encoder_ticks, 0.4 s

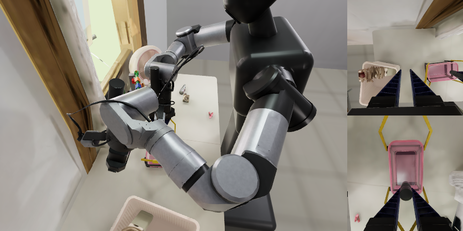R joints -74 -29 64 -92 -72 80 -108, 341 40 122, -2 26 -96, 100 9 0, 32. L joints -46 77 -24 -107 75 89 52, 426 325 252, 32 0 -95, -1 -100 0, 26. Camera 215 637 828, 8 -70 -71, -99 -12 1
1202,1723,2779,997,1234,2955,814,32,1519,2921,1770,831,2900,3059,2642,26

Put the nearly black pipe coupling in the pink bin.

1235,1748,2809,1053,1263,2912,786,0,1519,2921,1770,831,2900,3059,2642,27
